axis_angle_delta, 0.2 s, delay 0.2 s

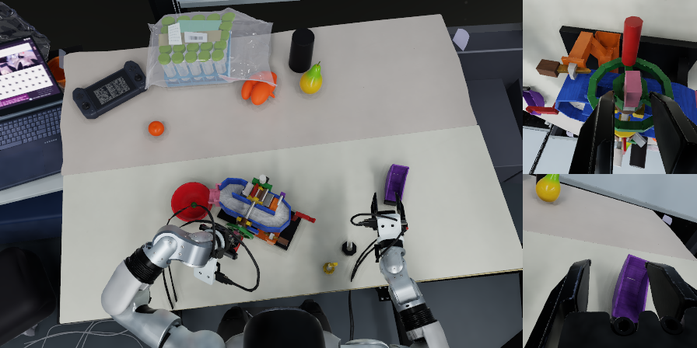R 348 -263 114, 99 -6 -14, -2 -95 30, 41. L 253 101 132, 32 -35 -88, 44 88 -19, 23. Camera 64 33 1021, 36 0 -93, -1 -100 -1

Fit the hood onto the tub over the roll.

right position: 1.3 -4.6 -6.4; rotation: 0.79 0.38 -0.48 21.2; gripper: 7.5
left position: 0.4 0.3 4.4; rotation: -0.49 -0.70 0.52 12.6; gripper: 2.8
